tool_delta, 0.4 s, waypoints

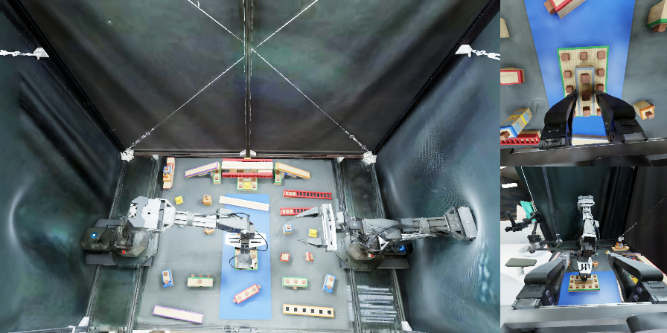R 165 917 240, -100 -3 0, 0 2 100, 67. L -9 1169 226, 1 99 -17, -100 1 1, 31. Camera 1233, 1 89 45, 100 -1 0

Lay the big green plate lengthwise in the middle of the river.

R500500500 L498500512500500500469
